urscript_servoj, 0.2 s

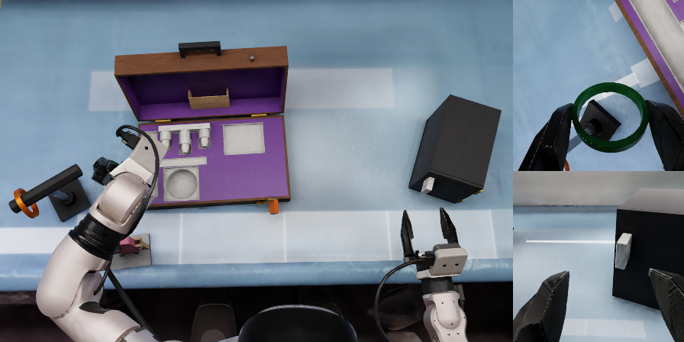R joints 27 -48 8 -10 44 -28 -2, 249 -261 97, 100 6 -8, 6 -100 0, 59. L joints -60 65 -42 -3 -68 88 27, 328 284 98, 43 40 -81, -39 -73 -57, 57. Camera 98 33 940, 27 0 -96, 0 -100 0
servoj([0.4745, -0.8416, 0.1432, -0.1808, 0.7597, -0.4916, -0.0407]) # right
rq_move(75) # right
servoj([-1.0445, 1.1257, -0.7275, -0.0477, -1.1887, 1.5383, 0.4799]) # left
rq_move(80) # left

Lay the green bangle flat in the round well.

rq_move(73) # right
servoj([-0.8824, 1.0830, -0.4812, -0.1224, -1.3726, 1.5187, 0.7576]) # left
rq_move(205) # left
